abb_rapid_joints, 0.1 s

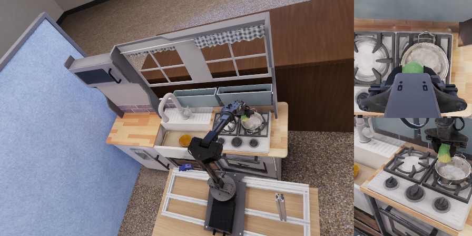R joints -11 3 24 6 42 -17, 336 -50 108, 35 0 -94, 5 -100 2, 33. Camera -202 -259 966, 45 49 -75, 27 -87 -41
MoveAbsJ [-10.9,3.0,23.9,6.1,42.4,-16.9], vmax, fine, tool0;
g_MoveTo 32.9;

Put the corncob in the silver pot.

MoveAbsJ [-14.9,4.9,23.3,7.3,41.8,-19.9], vmax, fine, tool0;
g_MoveTo 27.9;
